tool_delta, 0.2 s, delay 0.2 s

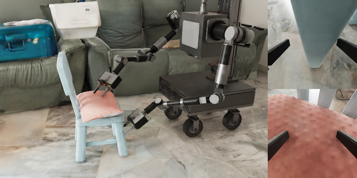R -233 653 1702, -58 62 -53, -68 0 74, 82. L -64 855 1567, -77 60 -24, -25 6 97, 82. Base. Camera 719, 0 34 94, 100 0 0

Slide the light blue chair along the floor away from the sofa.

R512499480500500500500 L500500477500500500500 B500500500
